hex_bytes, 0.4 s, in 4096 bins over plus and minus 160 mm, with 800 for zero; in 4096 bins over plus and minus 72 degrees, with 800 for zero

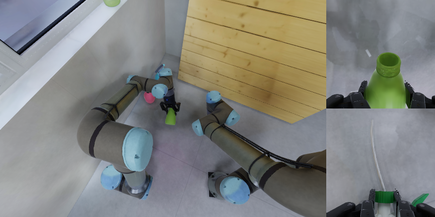R 318 910 278, 25 94 -24, -69 0 -72, 28. L 26 869 358, 13 88 -45, 95 -25 -20, 56. Camera 965, -4 91 42, 100 4 0

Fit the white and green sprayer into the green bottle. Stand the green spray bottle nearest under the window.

800800800800800800FEE73F70B557746A9B908CF3
